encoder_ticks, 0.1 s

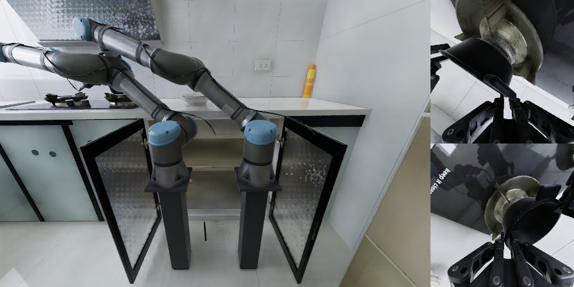R joints -16 -142 -15 -102 58 -66, 500 547 128, 55 2 -84, 57 73 39, 13. L joints -16 -142 -28 91 -23 42, 541 693 135, 89 -18 -41, -8 85 -52, 14. Camera -559 -12 146, 93 0 -38, 0 -100 -1
1861,428,1875,882,2703,1300,13,1866,435,1729,3087,1782,2525,14

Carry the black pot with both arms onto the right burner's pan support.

1862,429,1877,883,2703,1300,0,1866,435,1729,3087,1782,2525,0
